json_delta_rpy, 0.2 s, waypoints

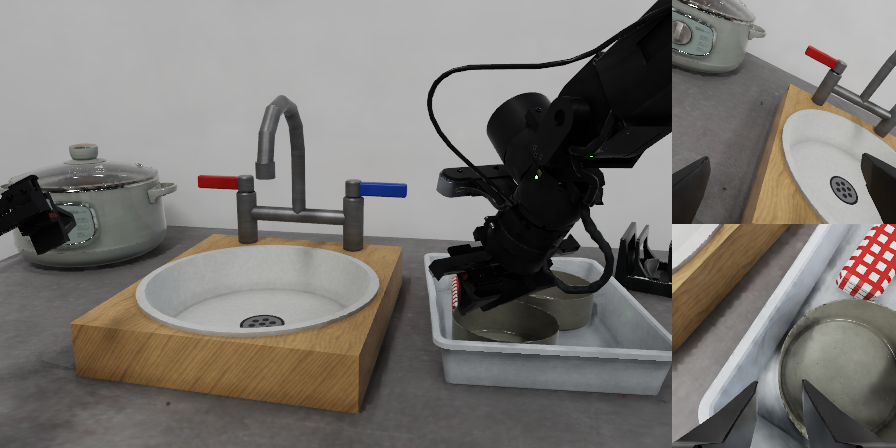R 347 -123 78, 45 32 -83, 58 -82 0, 25. L 234 301 158, 98 1 -20, 10 -90 43, 88. Camera -215 -75 311, 95 17 -26, 18 -98 0

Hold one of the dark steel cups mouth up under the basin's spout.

{"right": {"position": {"x": 9.8, "y": 5.2, "z": -8.6}, "rotation": {"roll": -0.1, "pitch": 0.0, "yaw": 2.9}, "grip": 0.27}, "left": {"position": {"x": 15.7, "y": 1.2, "z": 3.6}, "rotation": {"roll": 1.4, "pitch": 0.0, "yaw": -2.9}, "grip": 0.54}}
